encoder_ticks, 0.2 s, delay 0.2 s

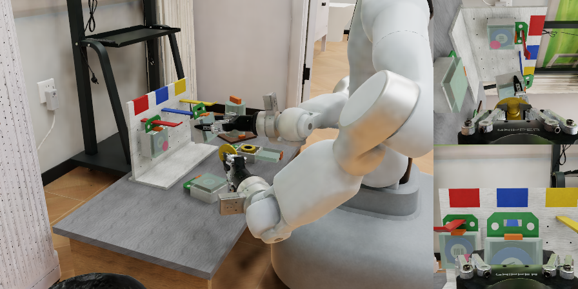R joints -49 75 -40 96 27 0 69, 515 26 427, 99 -2 -12, -2 -100 -1, 76. L joints 84 -21 6 -93 -124 15 52, 364 213 411, 66 -75 0, 0 0 100, 19. Camera -23 1165 877, 36 -85 -38, -92 -39 0
1492,2907,1592,3140,2356,2048,2838,76,3003,1807,2115,988,639,2214,2642,19

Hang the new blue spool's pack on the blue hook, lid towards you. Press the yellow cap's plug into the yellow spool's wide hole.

1488,2906,1591,3131,2366,2046,2836,62,3003,1807,2115,988,639,2214,2642,5
